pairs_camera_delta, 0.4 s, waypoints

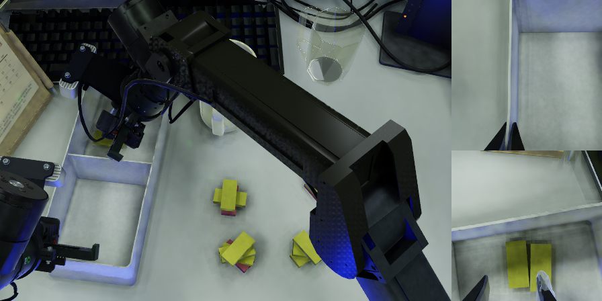R -157 -38 780, -55 32 77, 26 -81 53, 34. L -224 101 687, 4 -6 100, 99 13 -3, 2. Camera 711, 4 -51 -86

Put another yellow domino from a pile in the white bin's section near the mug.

R: position x=+31 y=-7 z=-44 rotation rx=-2.4 ry=+11.4 rz=+14.9 grip=+2 | L: position x=+0 y=+0 z=+0 rotation rx=+0.0 ry=+0.0 rz=+0.1 grip=-2
